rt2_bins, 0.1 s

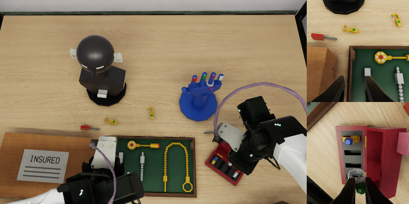R 174 -239 83, -2 14 -99, 77 -63 -10, 12. L 179 112 111, 71 -2 -71, -4 -100 -1, 25. Camera 6 -1 871, 40 -1 -92, -1 -100 1

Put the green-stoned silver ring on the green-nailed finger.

0 133 131 133 134 118 121 255 128 128 128 128 128 128 187
